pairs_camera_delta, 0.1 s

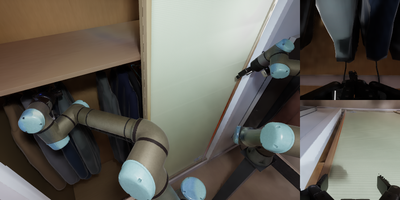R 612 -161 1113, -23 36 91, -88 33 -35, 87. L -496 -53 835, -30 -43 85, -95 21 -23, 0. Camera 2063, 0 -73 -69

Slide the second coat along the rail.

R: grip=+1 | L: position x=-8 y=+7 z=-3 rotation rx=-0.1 ry=+0.1 rz=-0.1 grip=-1
